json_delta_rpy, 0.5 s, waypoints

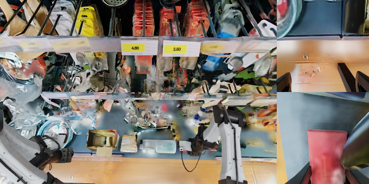R 239 -295 22, 3 23 -97, 100 -1 2, 36. L 170 395 235, 25 -1 -97, 1 -100 1, 76. Camera 48 -5 1131, 48 3 -88, 2 -100 -2

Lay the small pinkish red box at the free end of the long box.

{"right": {"position": {"x": -3.1, "y": 8.1, "z": -4.1}, "rotation": {"roll": 1.5, "pitch": 1.2, "yaw": 0.2}, "grip": 0.00}, "left": {"position": {"x": -0.2, "y": -0.2, "z": -0.1}, "rotation": {"roll": 0.0, "pitch": 0.0, "yaw": -0.1}}}
